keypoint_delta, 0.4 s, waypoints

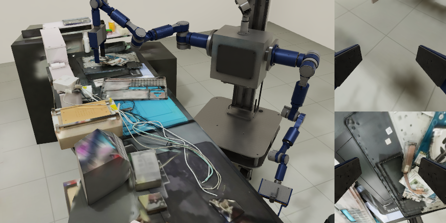R -384 781 1781, -1 100 -2, 16 2 99, 86. L 500 1352 1130, -35 69 -63, -88 -2 47, 86. Base. Head -58 29. Camera 865, 0 54 84, 100 0 0

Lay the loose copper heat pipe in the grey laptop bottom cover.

R497506533494502507510498504 L500500500500500500500500500 B500500498
